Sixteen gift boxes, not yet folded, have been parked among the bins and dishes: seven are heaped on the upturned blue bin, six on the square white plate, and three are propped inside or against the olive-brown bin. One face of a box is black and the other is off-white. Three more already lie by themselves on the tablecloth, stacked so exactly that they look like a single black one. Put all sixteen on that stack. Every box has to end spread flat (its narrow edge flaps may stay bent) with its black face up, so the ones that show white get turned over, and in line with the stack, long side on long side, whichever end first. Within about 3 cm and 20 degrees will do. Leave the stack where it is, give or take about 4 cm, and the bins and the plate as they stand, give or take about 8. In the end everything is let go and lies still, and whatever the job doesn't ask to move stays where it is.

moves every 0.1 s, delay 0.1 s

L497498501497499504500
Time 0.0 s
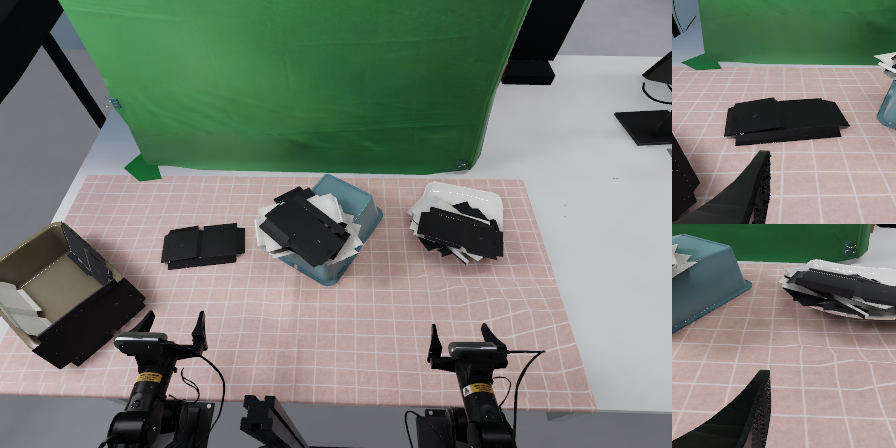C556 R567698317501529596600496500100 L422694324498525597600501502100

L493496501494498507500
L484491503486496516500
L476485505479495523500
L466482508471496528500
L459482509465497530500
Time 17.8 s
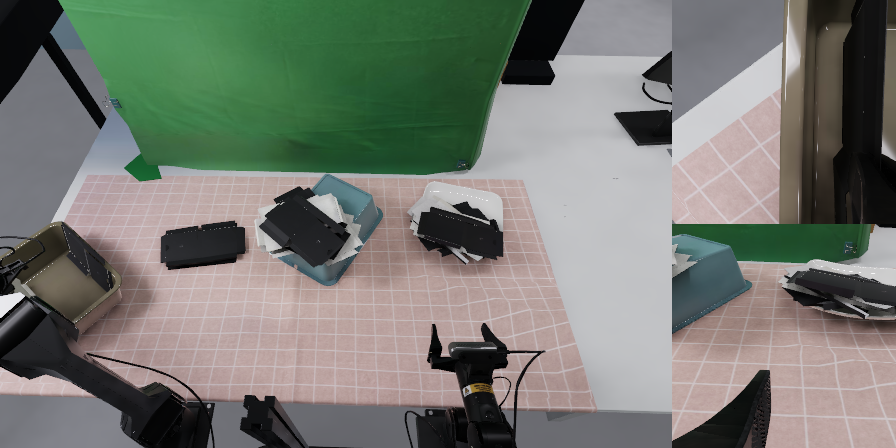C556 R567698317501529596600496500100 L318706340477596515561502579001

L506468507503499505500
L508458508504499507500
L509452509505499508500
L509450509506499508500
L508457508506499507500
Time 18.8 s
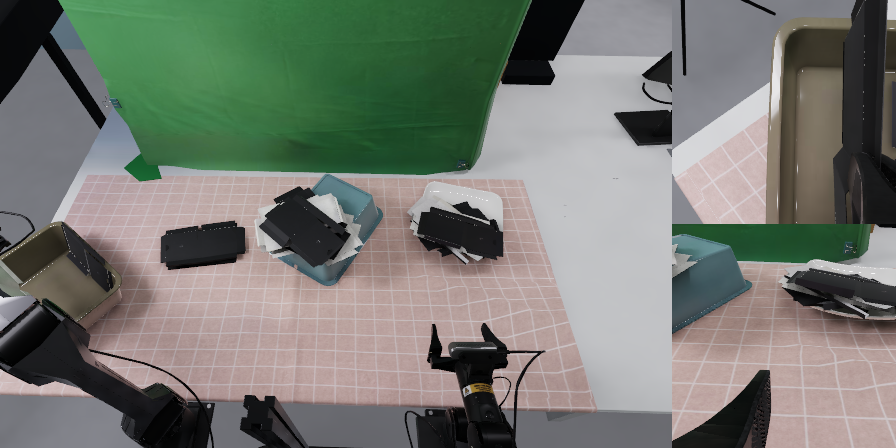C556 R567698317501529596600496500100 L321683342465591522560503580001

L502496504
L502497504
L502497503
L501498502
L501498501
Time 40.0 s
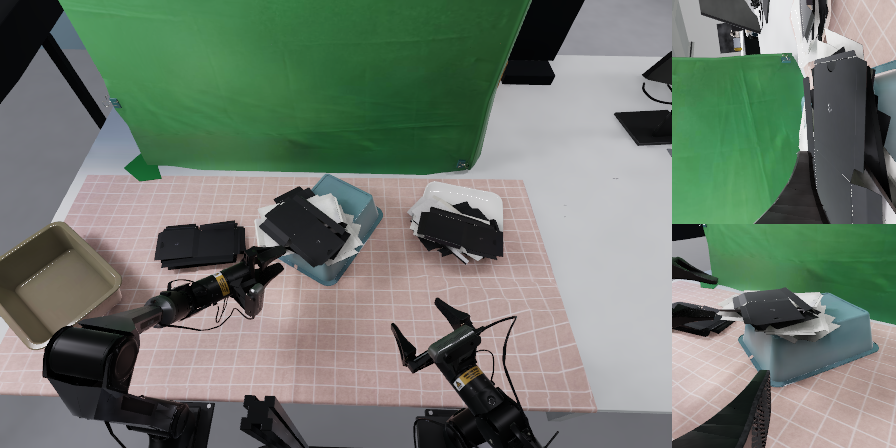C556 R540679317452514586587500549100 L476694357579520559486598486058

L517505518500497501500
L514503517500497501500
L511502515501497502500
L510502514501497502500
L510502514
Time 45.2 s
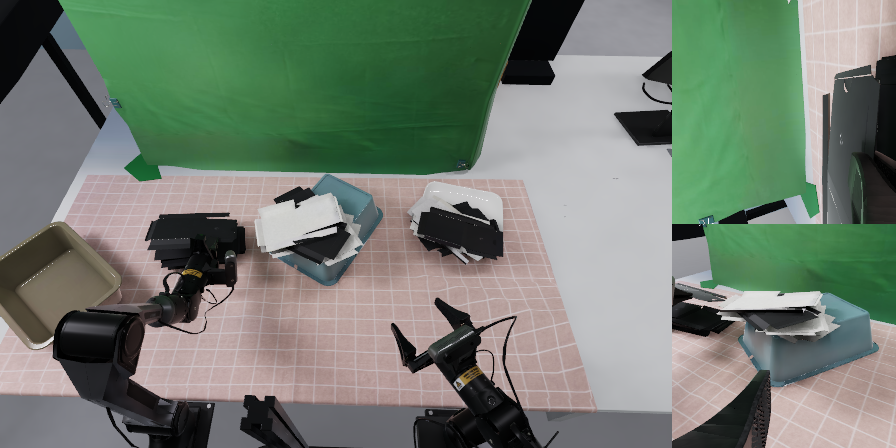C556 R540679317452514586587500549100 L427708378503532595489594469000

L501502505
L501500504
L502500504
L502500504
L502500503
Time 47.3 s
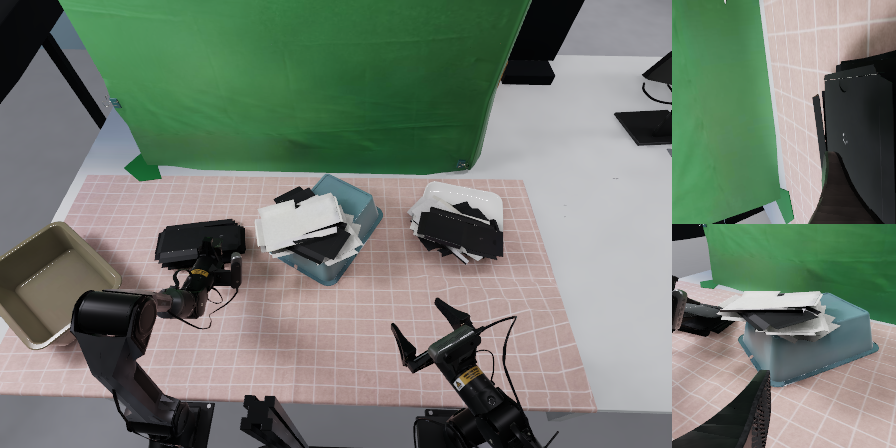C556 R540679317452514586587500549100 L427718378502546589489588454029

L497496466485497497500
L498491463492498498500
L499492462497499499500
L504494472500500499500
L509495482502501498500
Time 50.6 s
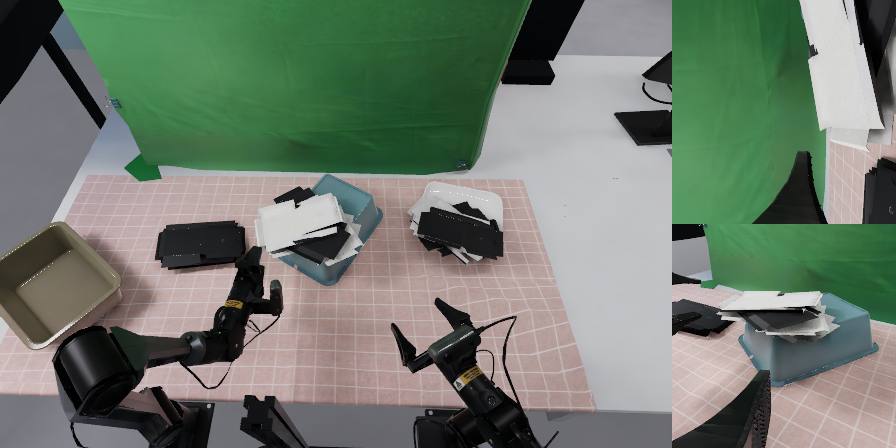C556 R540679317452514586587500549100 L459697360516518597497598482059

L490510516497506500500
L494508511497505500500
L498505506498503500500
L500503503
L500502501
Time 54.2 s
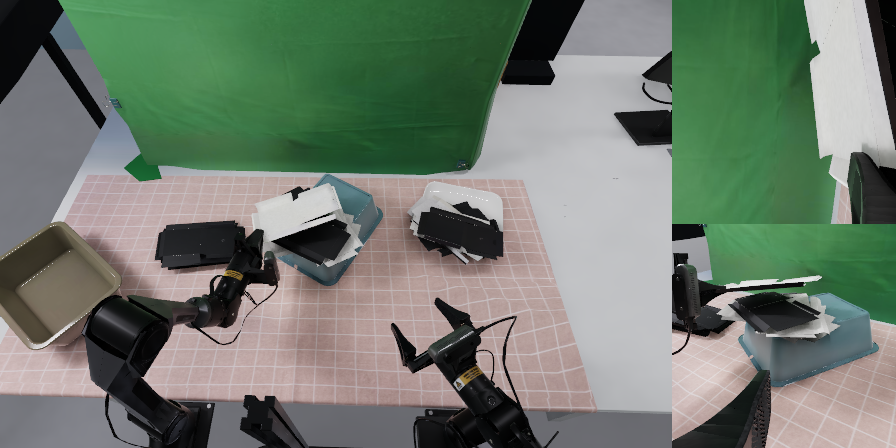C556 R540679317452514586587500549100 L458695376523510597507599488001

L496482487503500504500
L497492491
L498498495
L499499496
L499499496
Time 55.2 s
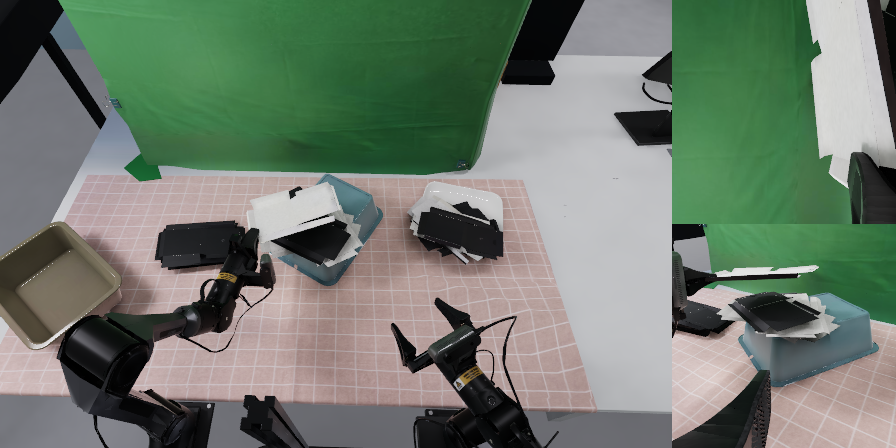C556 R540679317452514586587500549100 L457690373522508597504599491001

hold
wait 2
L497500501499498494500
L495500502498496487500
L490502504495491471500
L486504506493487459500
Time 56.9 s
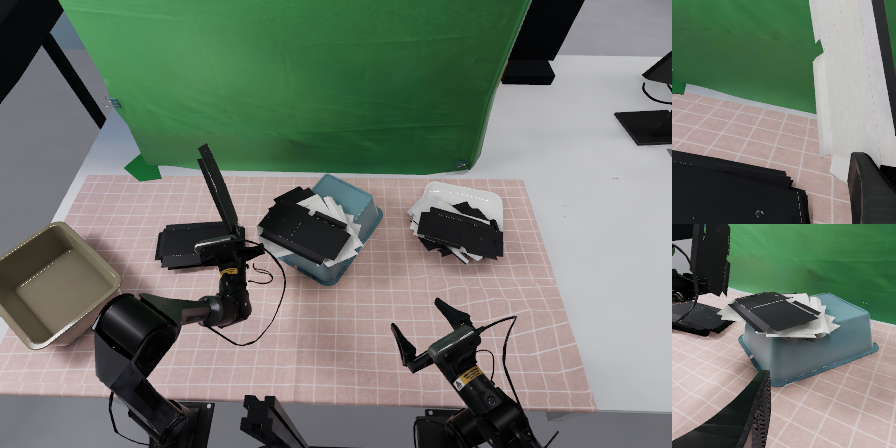C556 R540679317452514586587500549100 L442697380479519596595480525001

L486517507516474441500
L489519506518474442500
L491520505519474446500
L493520504520475451500
L495515503516481464500
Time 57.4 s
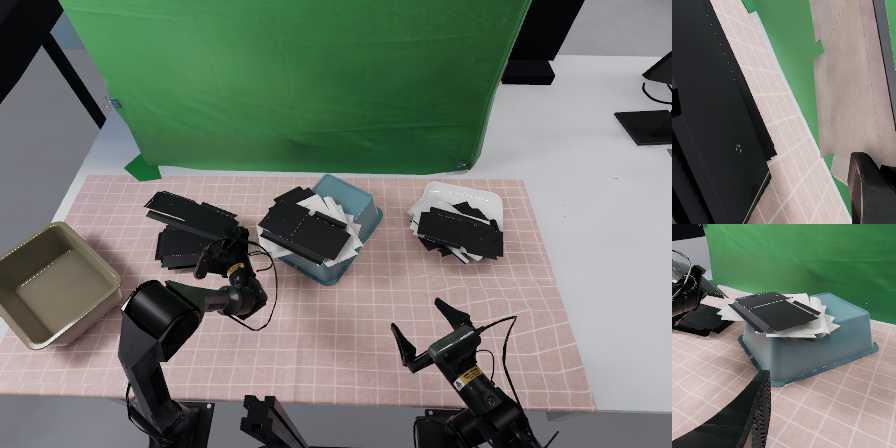C556 R540679317452514586587500549100 L435704382459525587527412539001

L496511503513486474500
L498506503508492487500
L500502503504496494500
L501501502
L501501502
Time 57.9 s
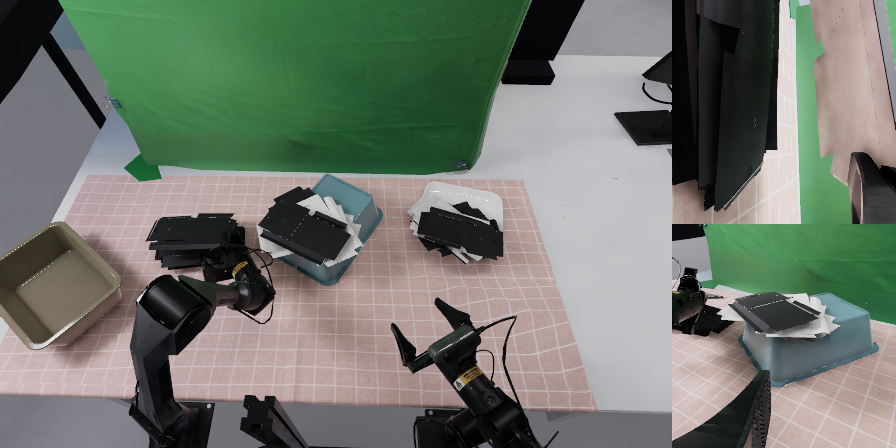C556 R540679317452514586587500549100 L433706382453527584502405531001

L502500503
L502500503
L501500502
hold
hold
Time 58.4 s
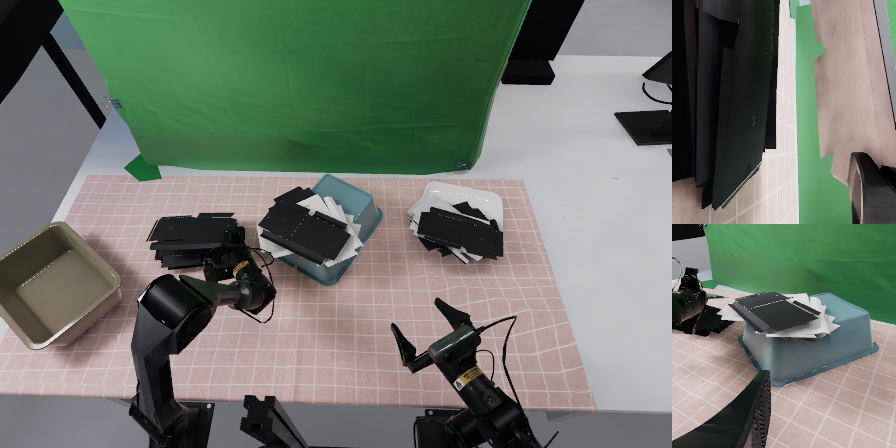C556 R540679317452514586587500549100 L434706383453526584501405531001

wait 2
L500505501
L500510501499500499500
L500513501499499498500
L500513501499499497500
L499511501498499497530
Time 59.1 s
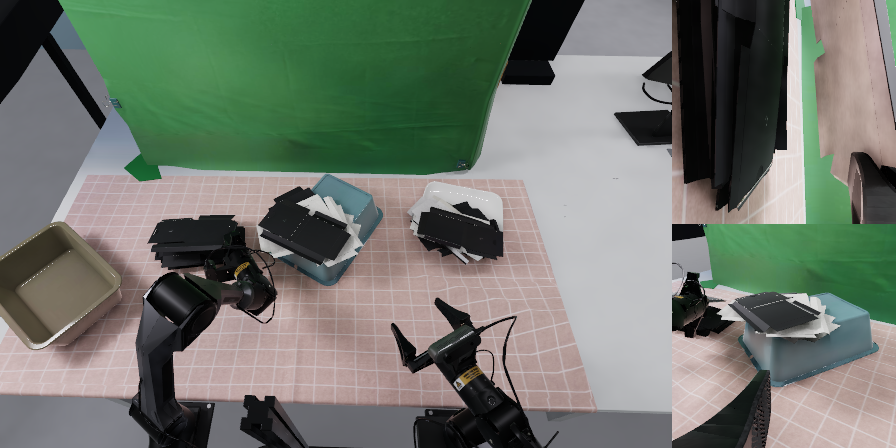C556 R540679317452514586587500549100 L434709383452527584501405532001

L499509500497500497530
L499515498491498492520
L500524496485497487500
L505519486484496485500
L510509478486496485500
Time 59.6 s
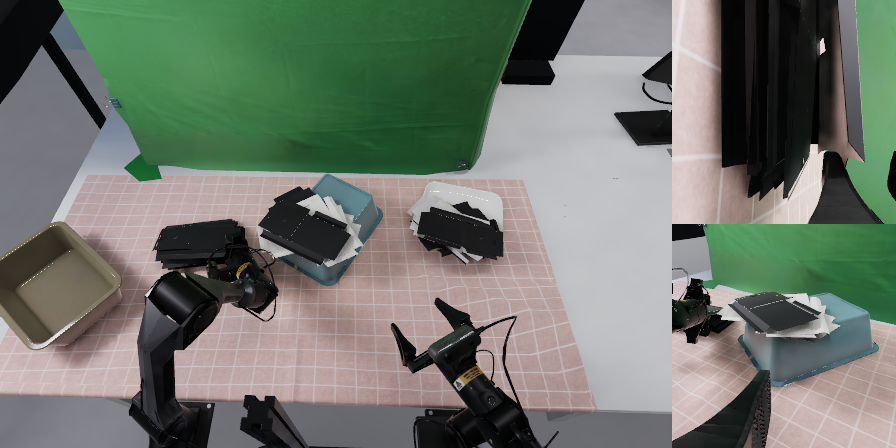C556 R540679317452514586587500549100 L434716381453542578491410542029

L514497474491498490500
L517491474496500494500
L516490480499503497500
L512490486501505499500
L515483487504511500500
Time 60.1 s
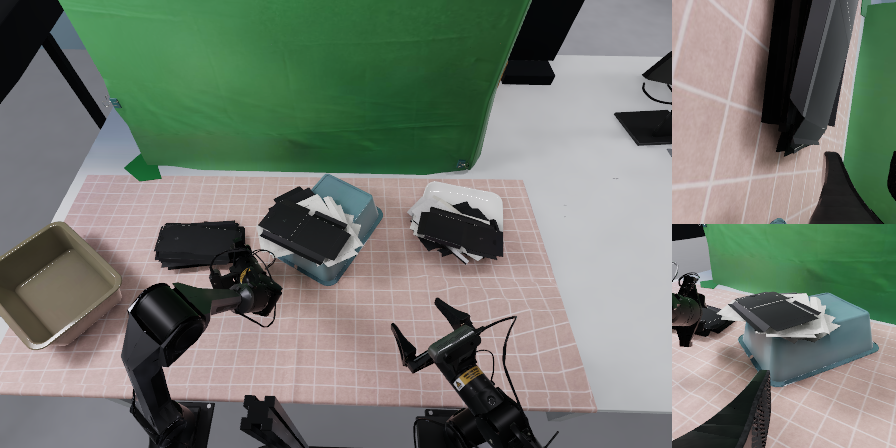C556 R540679317452514586587500549100 L440713374457550575482414547029

L522475486506516500500
L533468483510522499506
L541464481512526498506
L547466478512528497516
L550468476512528497513
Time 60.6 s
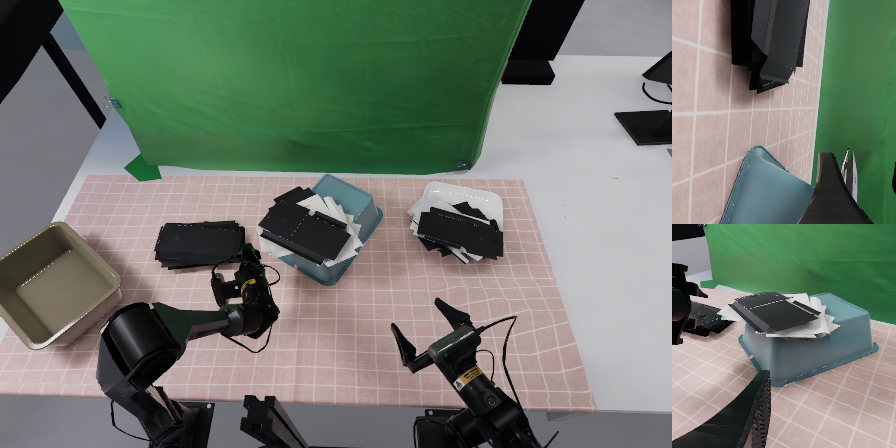C556 R540679317452514586587500549100 L454700366482540590494408539042

L553474475510529498516
L553479474509529499510
L549486475507526500507
L546492476506523500500
L534497481503517500500
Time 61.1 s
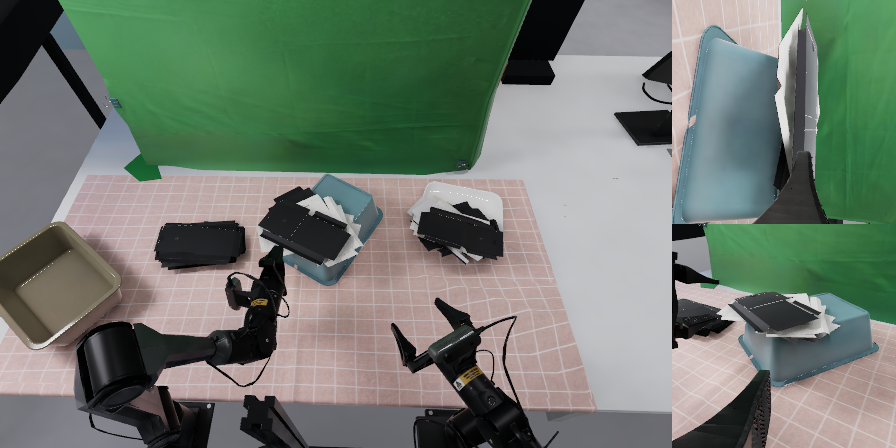C556 R540679317452514586587500549100 L476692356517528594504404527059

L524500486502513500500
L512502492501507500500
L506503495500504500500
L502503496
L500504497
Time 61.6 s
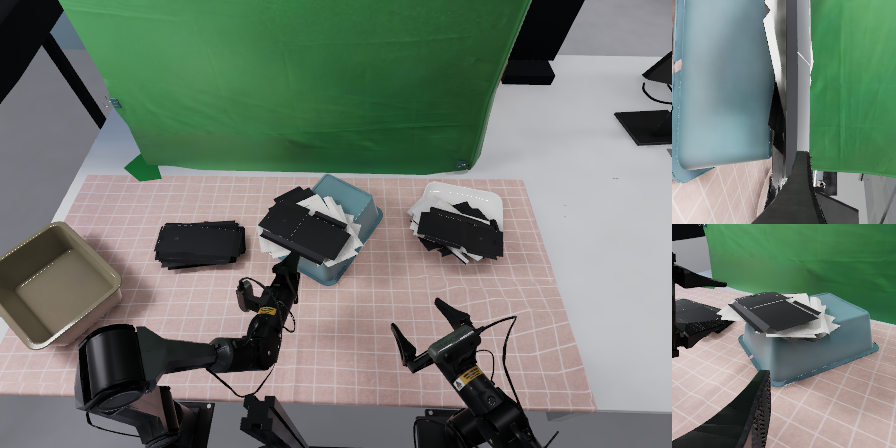C556 R540679317452514586587500549100 L482691353527525593506403524059

L499504498
L499504498
L499503498
L500502499
hold
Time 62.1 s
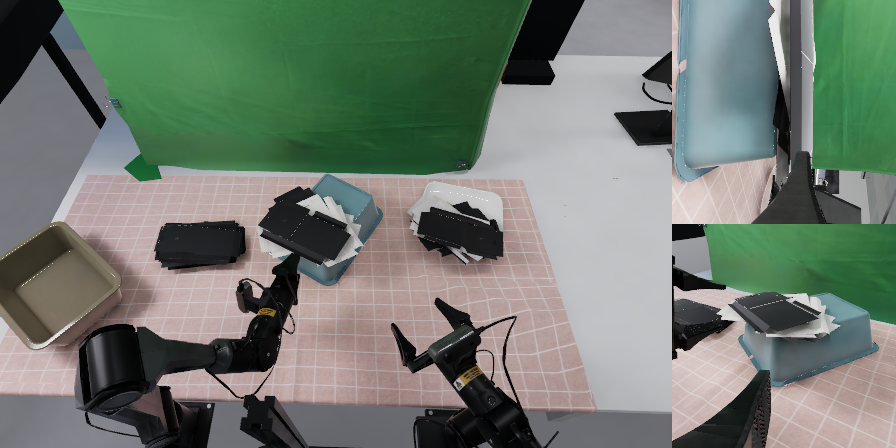C556 R540679317452514586587500549100 L482691352527526593507403525059

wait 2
L501506505499506500500
L502511509499512500500
L503517515499519500500
L505520517499522500500
L509516518498518500500
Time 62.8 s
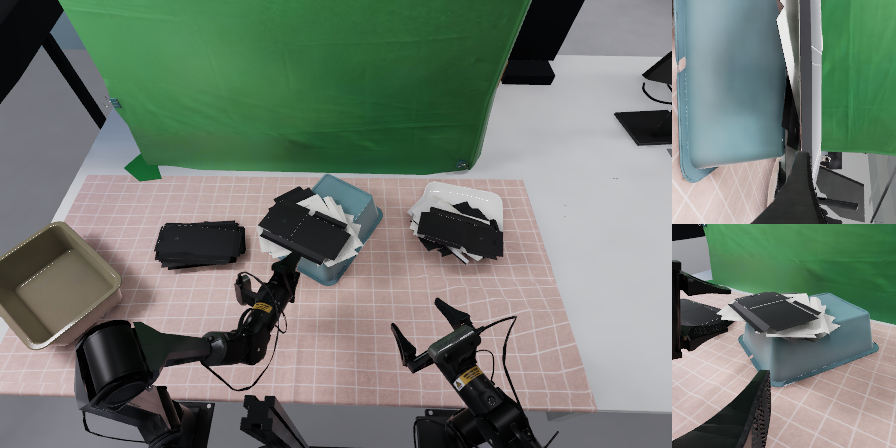C556 R540679317452514586587500549100 L482696357543526587511403523059

L513511519498512500500
L512505520499505500500
L512500522
L510497522
L509497521
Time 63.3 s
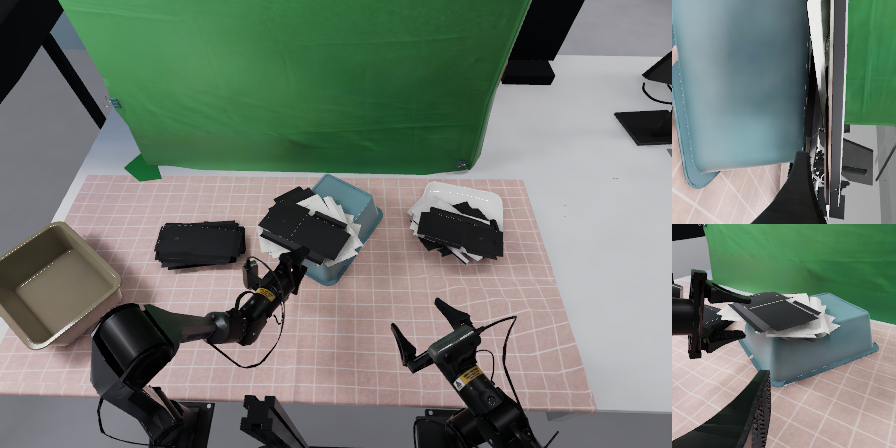C556 R540679317452514586587500549100 L487699362552528581514404524059

L507497518
L506498516
L503498511
L501498508
L500498505501499498481
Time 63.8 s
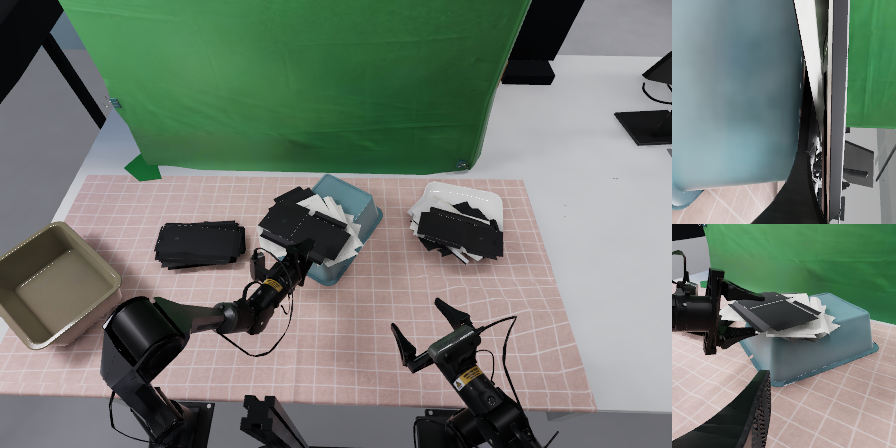C556 R540679317452514586587500549100 L490700367552528581514404524059

L500497505502499496481
L499496505503498494470
L498495504504498493479
L497495503505498492476
L497494502505498491485
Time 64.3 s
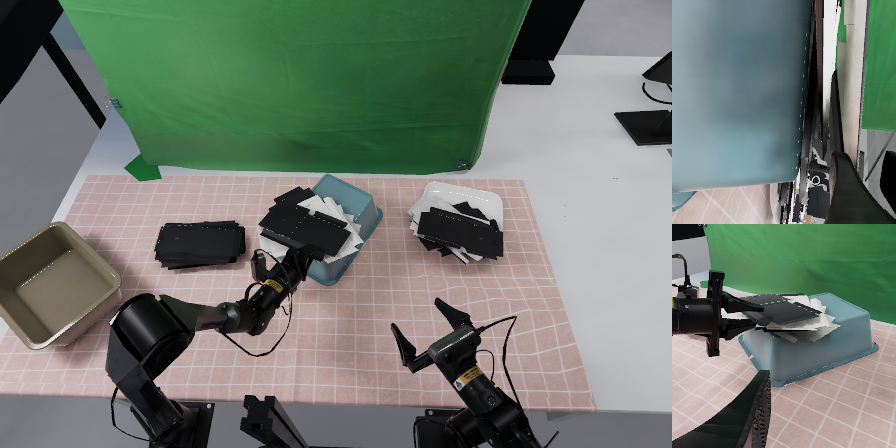C556 R540679317452514586587500549100 L490700367552524582509403523016

L497490501504498493489
L497486500503499495500
L494475495504499498500
L491464491506499499500
L490461490506499501500
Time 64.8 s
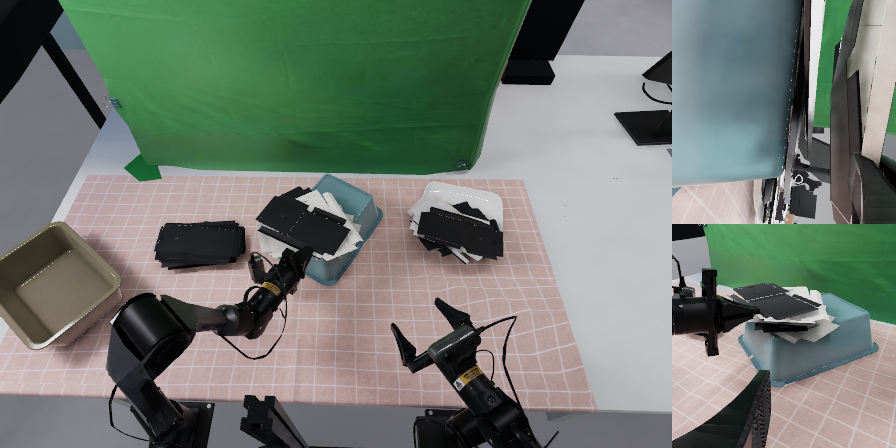C556 R540679317452514586587500549100 L488694366553517583502402519001

L491464489506499502500
L493477493504499501500
L496487497
L497494500
L498496501
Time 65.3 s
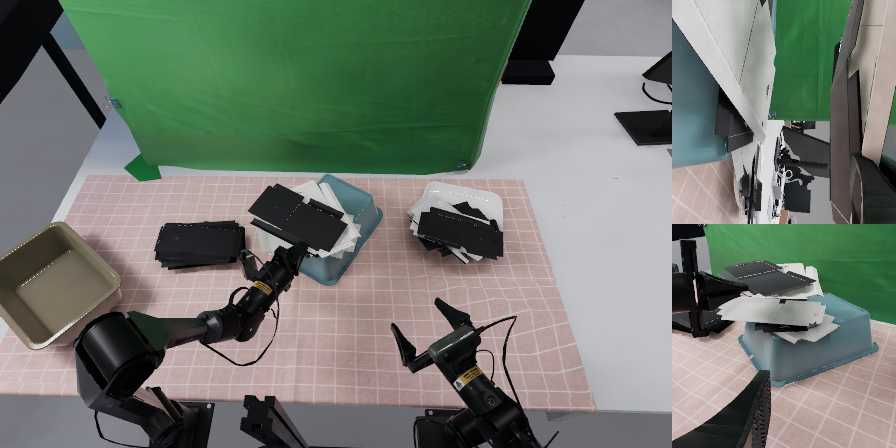C556 R540679317452514586587500549100 L487686363554514583503401514000

L498495501
L498495501
L498496501
L499497501
L500498501
hold
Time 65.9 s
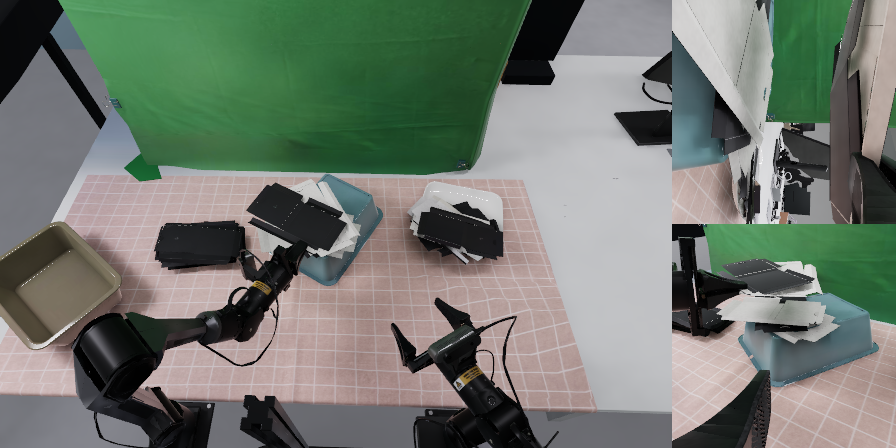C556 R540679317452514586587500549100 L486686363553514584503401514000

hold
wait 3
L505501501500498500500
L509503501499495499500
L518510502498490499500
L525517504497485499500
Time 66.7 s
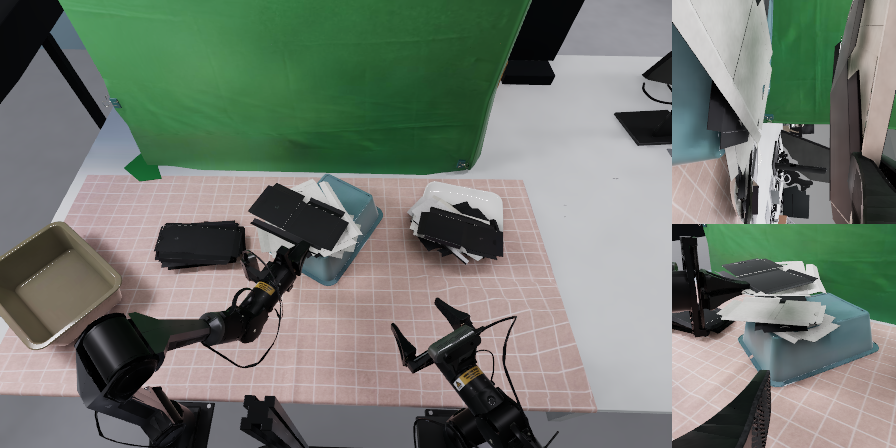C556 R540679317452514586587500549100 L490686362550514585502401515000

L527520505498482499500
L525521505498480499500
L516522505499484499500
L509523503500489500500
L502519503501494501500
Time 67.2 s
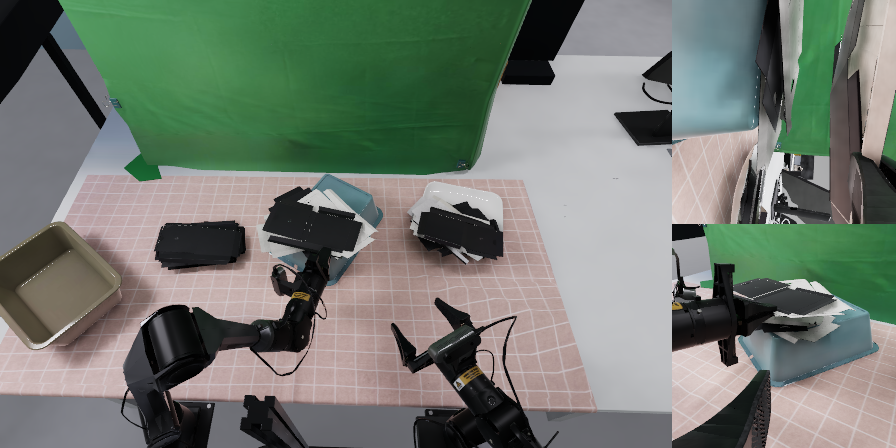C556 R540679317452514586587500549100 L500694363532517593497402519000

L499514502501497501500
L499508502501499501514
L499504501500499501509
L499504501499500502518
L499505501497500504512
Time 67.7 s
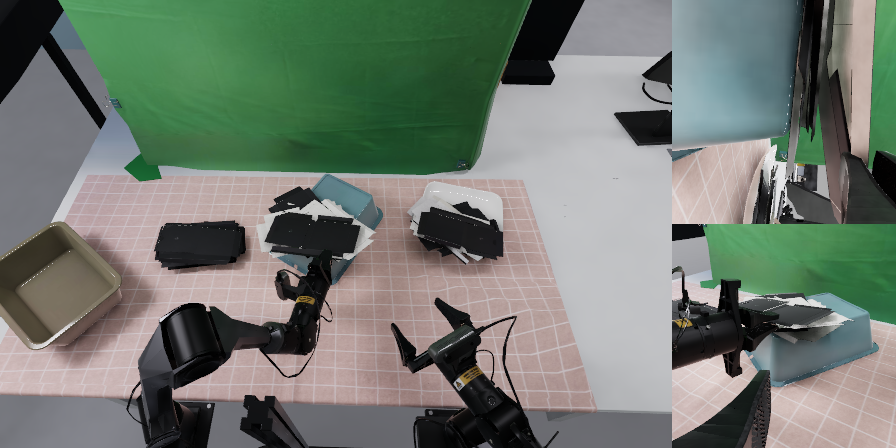C556 R540679317452514586587500549100 L500698364529518594499402519015

L500505501496500505521
L500505502496500505515
L499503502497500504520
L499502502497500504514
L499502502497500503516
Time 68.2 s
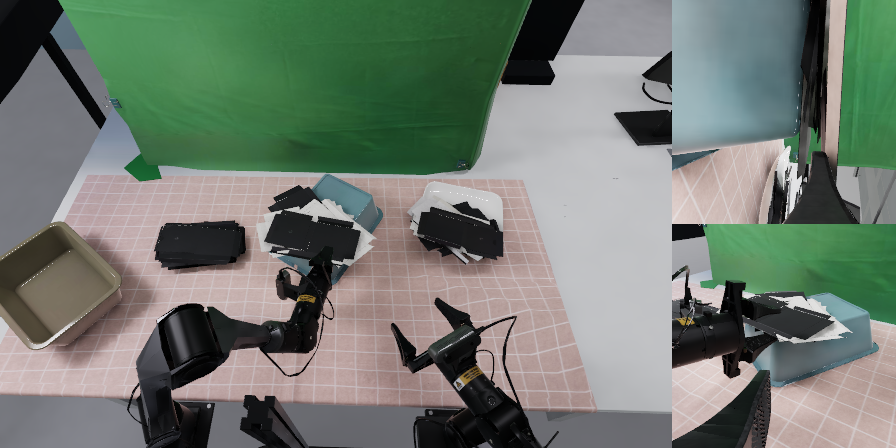C556 R540679317452514586587500549100 L500700364528524593505403523049

L499502502497500502510
L497502496498500501506
L496501491
L492501486
L489502481
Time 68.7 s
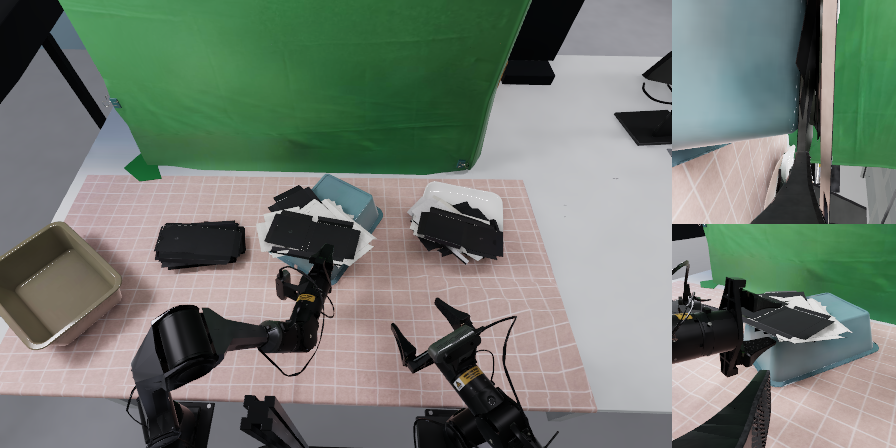C556 R540679317452514586587500549100 L500699362528526592506403525060

L481498483500503501500
L474493487501505501500
L470489491501506500500
L470488493500508500500
L474491494500508501500
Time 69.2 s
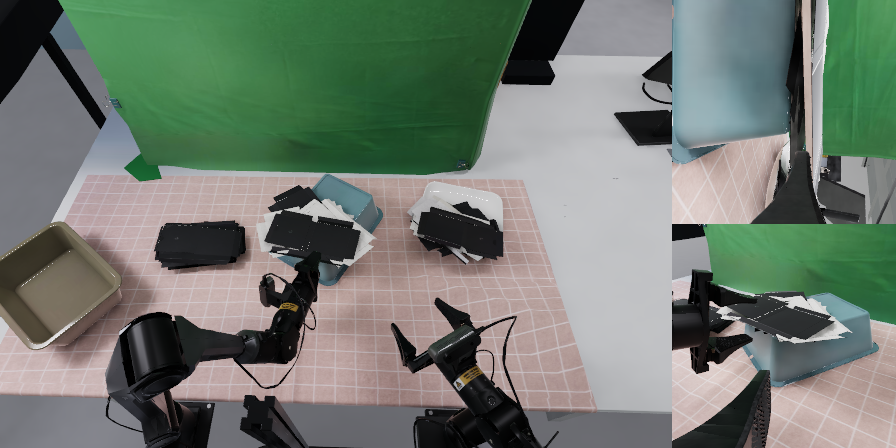C556 R540679317452514586587500549100 L491695356534525591508403524060

L479495495499507501500
L489500497499504501500
L495503498
L497505499
L497505499
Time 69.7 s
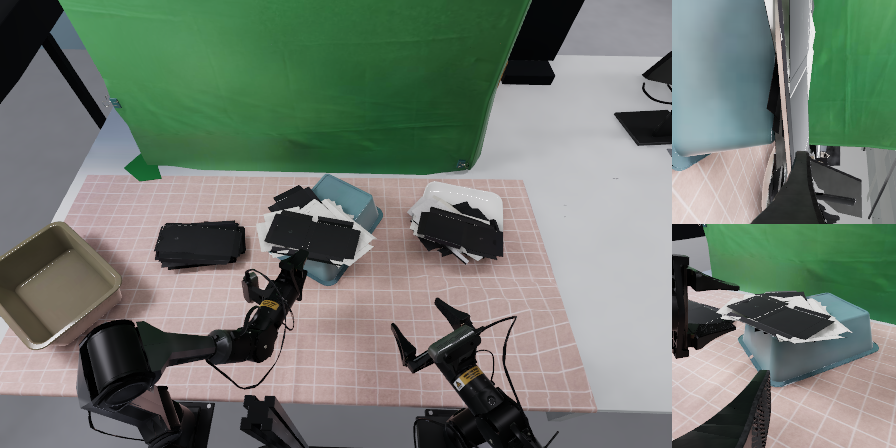C556 R540679317452514586587500549100 L486692355539525589509403524060

L497505499
L497505499
L498504500
L499503500
hold
hold
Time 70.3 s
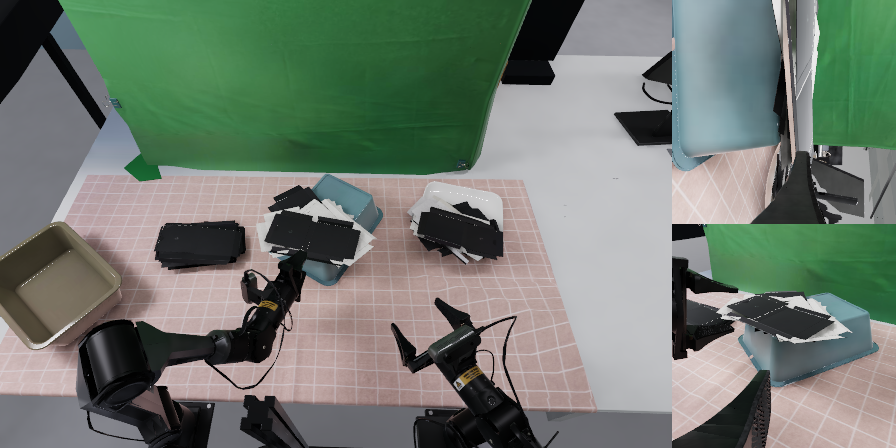C556 R540679317452514586587500549100 L486693355539526588509404525060

hold
L500507505
L500513509
L502516515
L504515520501501500500
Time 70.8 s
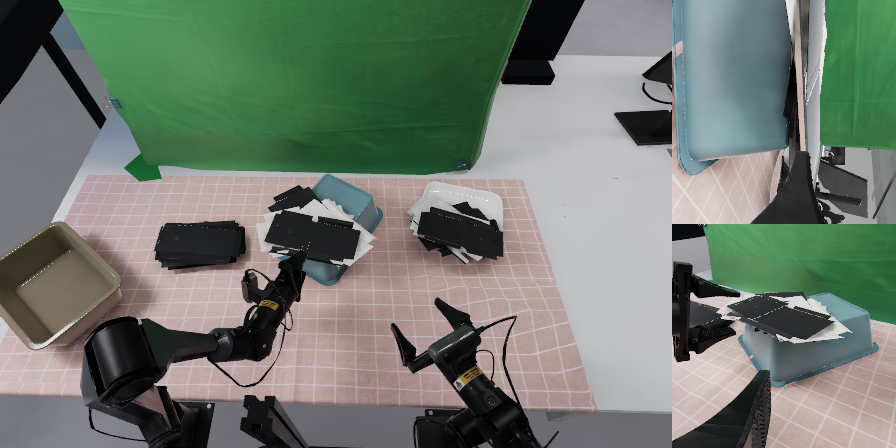C556 R540679317452514586587500549100 L485697357539528588510404526060

L506507523
L509499524
L510495522
L510496519
L510498517
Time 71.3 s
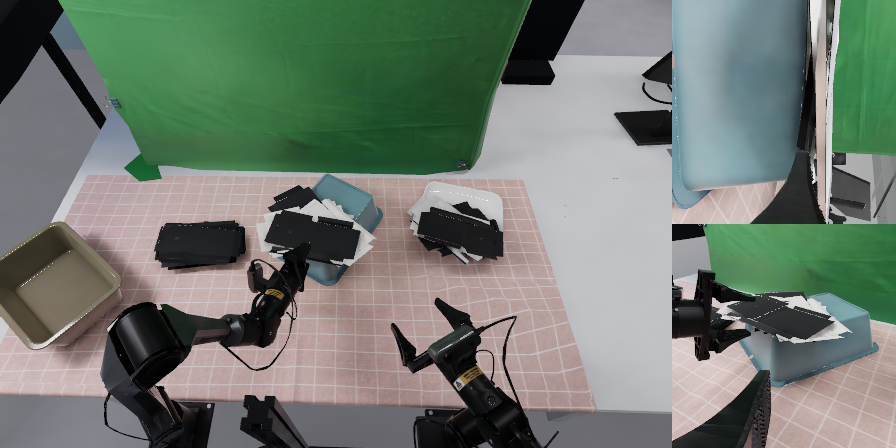C556 R540679317452514586587500549100 L487699364539527588510404525060

L509499517
L507499513
L505500508
L504500504501500499492
L503501503501500499492
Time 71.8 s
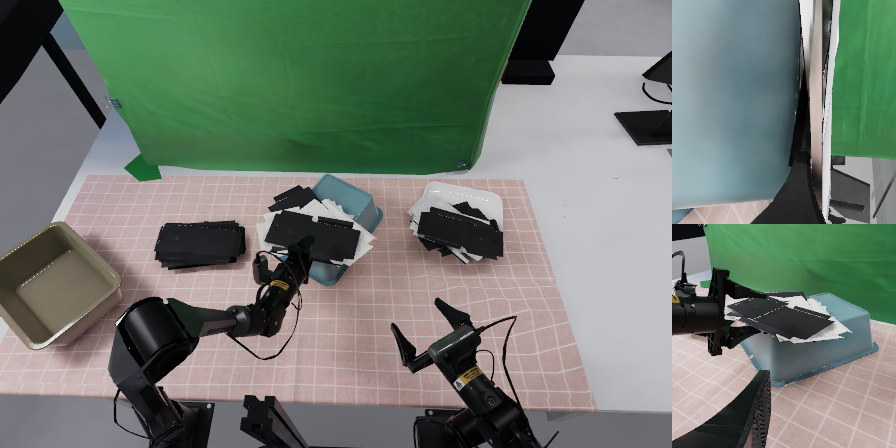C556 R540679317452514586587500549100 L489700369540527588510404525056

L503501503503500498477
L502500503504499497481
L501499502505499496472
L501500501506499496480
L501500500506499496476
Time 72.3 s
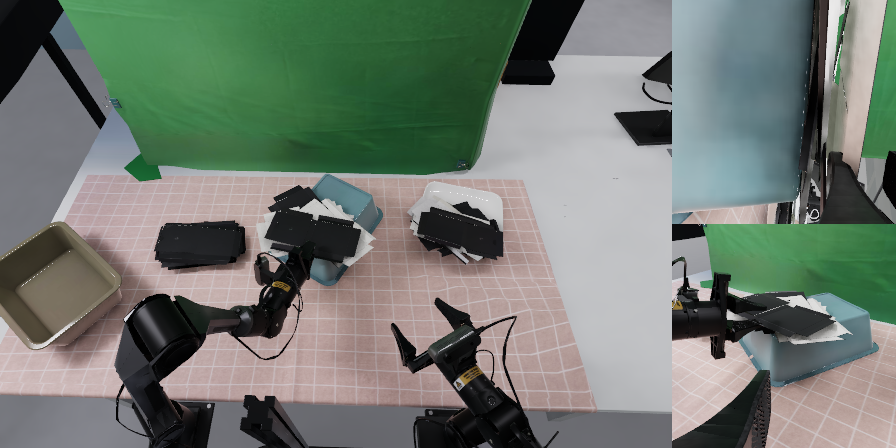C556 R540679317452514586587500549100 L490701369540523589507403523015

L500499499506500496485
L500493497504500497500
L500488495503500498500
L498477491504500499500
L496466487506500500500
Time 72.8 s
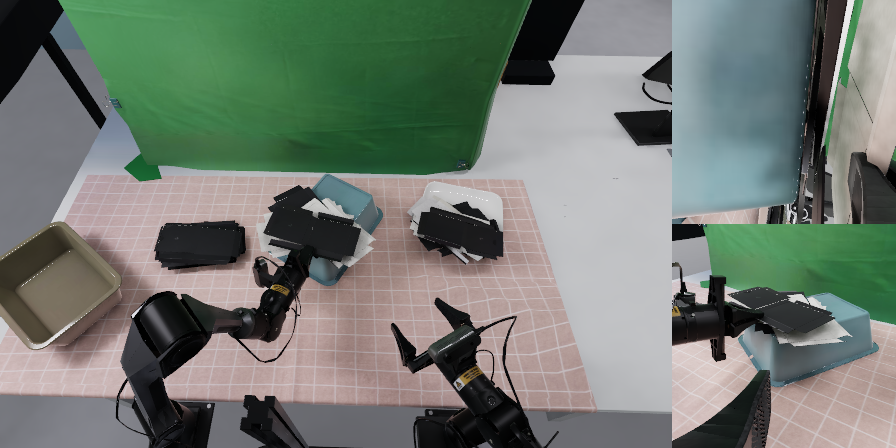C556 R540679317452514586587500549100 L489698368541518589503402519000

L496465486506500500500
L495469487504499501500
L497481491
L498491495
L500498498
